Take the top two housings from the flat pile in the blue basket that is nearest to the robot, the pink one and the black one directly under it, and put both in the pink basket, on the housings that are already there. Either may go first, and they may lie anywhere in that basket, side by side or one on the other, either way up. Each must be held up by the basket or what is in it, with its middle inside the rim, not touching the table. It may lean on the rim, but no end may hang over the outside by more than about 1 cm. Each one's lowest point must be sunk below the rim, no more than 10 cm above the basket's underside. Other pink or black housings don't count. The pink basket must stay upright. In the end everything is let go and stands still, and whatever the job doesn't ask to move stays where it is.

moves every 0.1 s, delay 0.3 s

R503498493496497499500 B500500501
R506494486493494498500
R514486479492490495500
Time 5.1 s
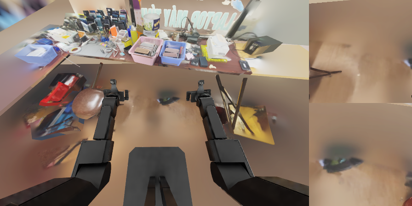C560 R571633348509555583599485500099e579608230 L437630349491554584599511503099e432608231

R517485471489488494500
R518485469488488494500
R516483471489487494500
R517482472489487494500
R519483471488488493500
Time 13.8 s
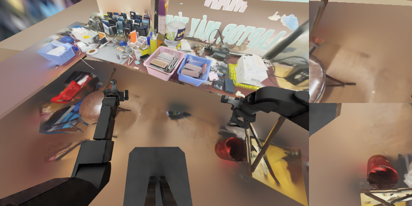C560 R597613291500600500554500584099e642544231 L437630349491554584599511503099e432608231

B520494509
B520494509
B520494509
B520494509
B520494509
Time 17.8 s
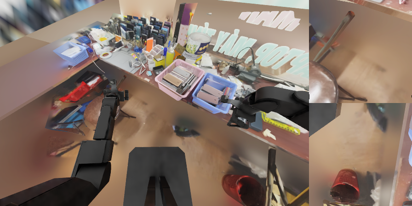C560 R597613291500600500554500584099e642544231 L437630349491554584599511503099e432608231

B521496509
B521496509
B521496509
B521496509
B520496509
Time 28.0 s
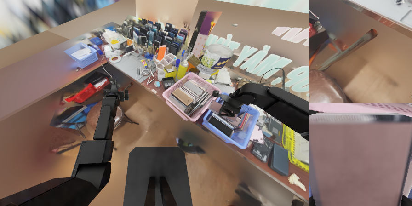C560 R597623306501600501561499579067e636555242 L437630349491554584599511503099e432608231

R485508534499504501490e484503536
R488507534499504500490e485496537
R490505534498503499490
R487508534498504500490
R483509533498504501490
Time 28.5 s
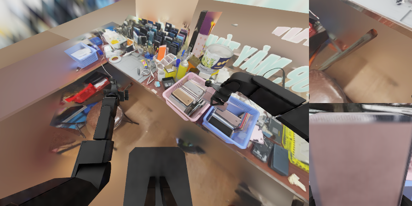C560 R591624323500600501566499575067e630559257 L437630349491554584599511503099e432608231

R485508533498503500490e478496535
R488507535499503499490e478491537
R490505534499504498490
R487507534499504499490
R485510533498504500490
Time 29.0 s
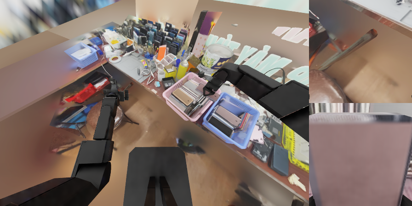C560 R585624340500600501570500572067e621558272 L437630349491554584599511503099e432608231

R486509533498504500490e468491534
R489516530499503499490e466491534
R494523525498501498490
R495528519497502498490
R497522511497503498490
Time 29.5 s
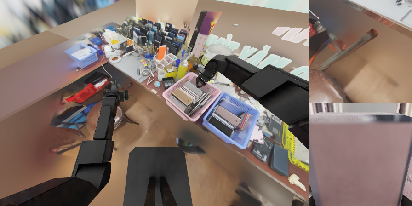C560 R579625357499600502574500568067e609555287 L437630349491554584599511503099e432608231

R500519505498502498490
R501518503
R500519500
R496517500
R496513501
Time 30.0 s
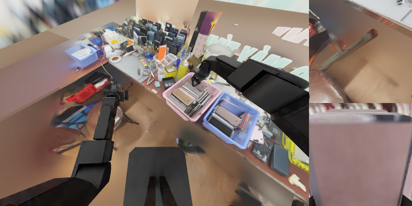C560 R577633365499600501575500566067e597554296 L437630349491554584599511503099e432608231

R498511500
R499510500
R498511499
R497511499
R496508499
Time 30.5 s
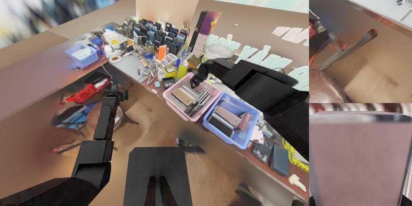C560 R577639366499600501575500566067e592554298 L437630349491554584599511503099e432608231

R497505499
R497503500
R497503500
R496502500
R495502500
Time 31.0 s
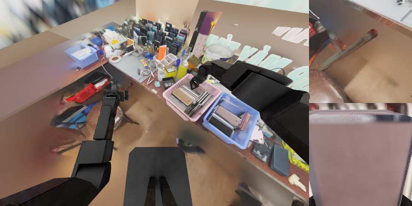C560 R577641365499600500575500566067e589555300 L437630349491554584599511503099e432608231

R498502499
hold
R500502499
R500502499
R500502499
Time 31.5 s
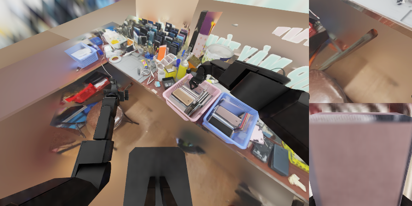C560 R577642366500600500575500566067e588555300 L437630349491554584599511503099e432608231

hold
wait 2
R500501500500500500518
R501500500500500500518
R501491500500500500515
R500481500
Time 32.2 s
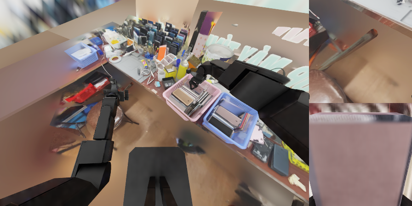C560 R577642366500600500575500566068e588554300 L437630349491554584599511503099e432608231

R496468501
R501462499
R493456492
R483454486
R477463484502497503500
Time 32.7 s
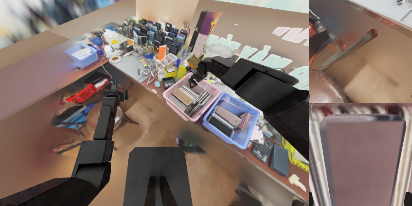C560 R576634366502600499575499566084e593554298 L437630349491554584599511503099e432608231

R478475484502497502500
R489489488
R498497492e508495496
R506501495e507494498
R510500497
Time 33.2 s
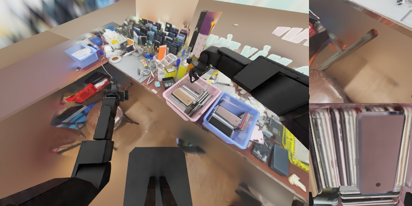C560 R568617361501600501575498566084e604552292 L437630349491554584599511503099e432608231

R506493502
R505493502
R504495501
R503497501
hold
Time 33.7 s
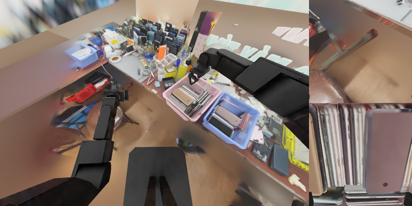C560 R568618359501600500575500567084e605552292 L437630349491554584599511503099e432608231

hold
hold
hold
hold
hold
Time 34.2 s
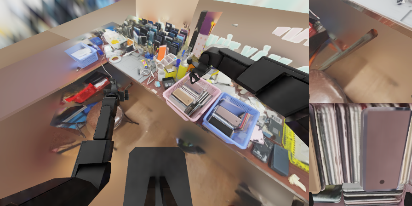C560 R569617359501600500575499566084e606551291 L437630349491554584599511503099e432608231

hold
hold
hold
hold
hold
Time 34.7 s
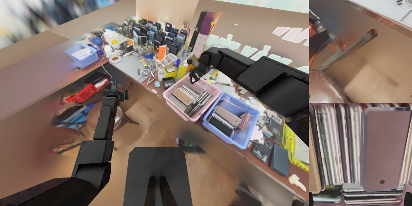C560 R569617359501600500575499566084e606551291 L437630349491554584599511503099e432608231

hold
hold
hold
hold
hold
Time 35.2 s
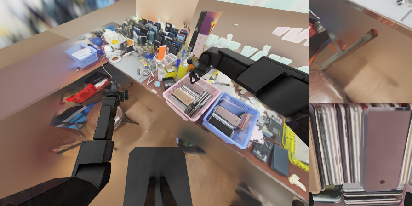C560 R569617359501600500575499566084e606551291 L437630349491554584599511503099e432608231

done
